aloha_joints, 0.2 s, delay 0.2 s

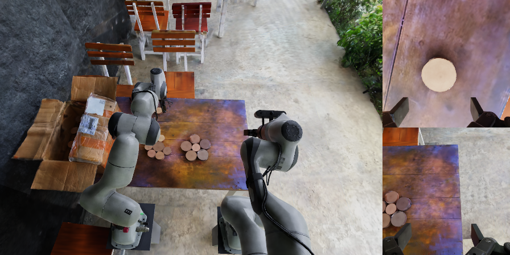R joints -6 -63 -6 -163 -1 126 -9, 350 -345 385, 46 -1 -89, 0 -100 1, 87. L joints -19 52 14 -77 -16 128 -108, 726 183 40, 0 0 -100, 95 30 0, 88. Camera -149 -35 1277, 50 1 -86, 4 -100 1
[-0.329, 0.916, 0.250, -1.342, -0.271, 2.232, -1.887, 1.00, -0.102, -1.098, -0.102, -2.838, -0.025, 2.200, -0.161, 1.00]

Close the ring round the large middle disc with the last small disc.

[-0.331, 0.906, 0.250, -1.357, -0.268, 2.236, -1.886, 1.00, -0.102, -1.098, -0.102, -2.838, -0.025, 2.200, -0.161, 1.00]
